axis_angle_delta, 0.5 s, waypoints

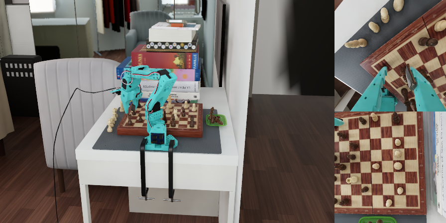R 115 120 68, 18 20 -96, 83 -56 4, 21. Camera -1045 -149 492, 93 11 -34, 12 -99 -1

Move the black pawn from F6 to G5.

position: 3.7 -6.6 0.6; rotation: -0.46 0.52 -0.71 21.0; gripper: 2.2
